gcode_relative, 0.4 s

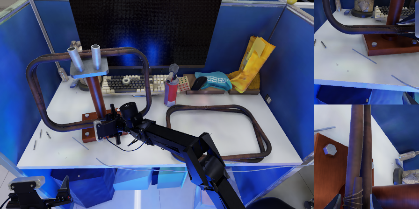R 500 175 94, 42 81 -40, 59 9 80, 29. L 247 292 138, 97 -2 -25, 0 -100 5, 88. Camera -3 2 719, 69 -8 -72, -8 -100 4

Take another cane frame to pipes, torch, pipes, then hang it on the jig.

T1 G91 G1 X-25.5 Y-26.7 Z12.7 A-0.5 B1.3 C-0.3 S35.0
